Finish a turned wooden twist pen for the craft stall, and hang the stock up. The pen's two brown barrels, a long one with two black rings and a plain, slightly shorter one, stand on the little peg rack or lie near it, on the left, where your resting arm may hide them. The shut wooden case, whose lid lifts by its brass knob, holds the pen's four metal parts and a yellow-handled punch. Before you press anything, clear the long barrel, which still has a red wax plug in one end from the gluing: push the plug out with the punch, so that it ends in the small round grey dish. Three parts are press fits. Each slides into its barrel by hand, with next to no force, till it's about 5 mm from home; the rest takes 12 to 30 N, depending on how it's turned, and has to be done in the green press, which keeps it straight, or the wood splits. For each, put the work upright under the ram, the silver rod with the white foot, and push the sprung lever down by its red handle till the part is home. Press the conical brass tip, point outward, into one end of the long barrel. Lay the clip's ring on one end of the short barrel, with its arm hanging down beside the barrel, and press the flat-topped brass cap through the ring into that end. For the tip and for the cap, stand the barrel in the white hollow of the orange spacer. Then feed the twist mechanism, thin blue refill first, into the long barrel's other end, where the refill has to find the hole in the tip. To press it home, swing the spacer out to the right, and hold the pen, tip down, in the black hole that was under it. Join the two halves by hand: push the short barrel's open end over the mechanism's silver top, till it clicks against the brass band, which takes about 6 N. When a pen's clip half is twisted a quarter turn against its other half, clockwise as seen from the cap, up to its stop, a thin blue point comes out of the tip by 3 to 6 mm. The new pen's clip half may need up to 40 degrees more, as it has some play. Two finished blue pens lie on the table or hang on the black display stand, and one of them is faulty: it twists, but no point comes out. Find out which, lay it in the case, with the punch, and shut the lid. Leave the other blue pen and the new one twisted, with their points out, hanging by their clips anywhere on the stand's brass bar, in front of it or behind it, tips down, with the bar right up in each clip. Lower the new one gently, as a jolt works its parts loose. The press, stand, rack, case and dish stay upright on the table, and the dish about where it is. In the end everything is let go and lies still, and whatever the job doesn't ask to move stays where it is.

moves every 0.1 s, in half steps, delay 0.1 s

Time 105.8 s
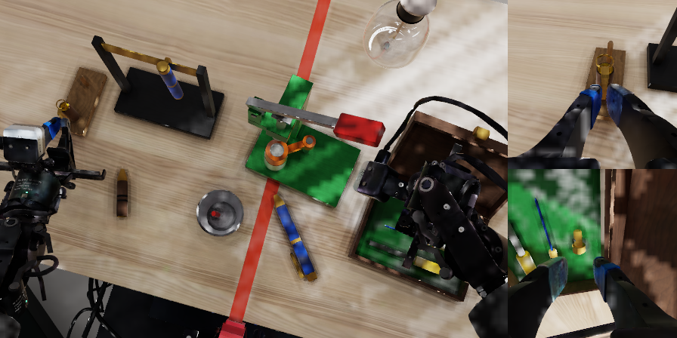C577 R562693279523597506542485590021e565618229 L432691314509536593599501489005e428639224

R498508499
R498504499
hold
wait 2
R499516498498502501500 L502504499
R501526498 L502506501
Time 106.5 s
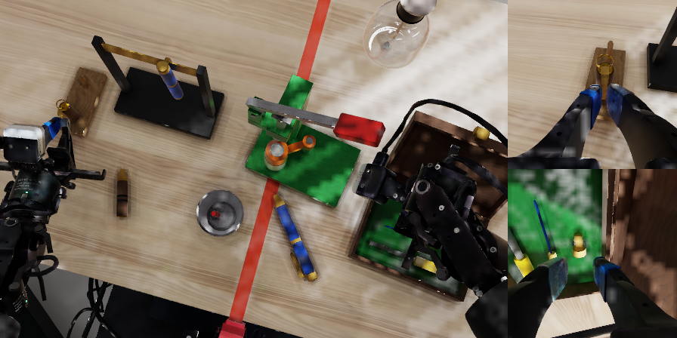C577 R562694279523597506541485590021e564618229 L432691314509536593599501489005e428639224

R501526496498504501500 L502508501
R499520498 L502506501501500498495
R500516500 L502504501
R500516500e488516495
R501516498e488516495
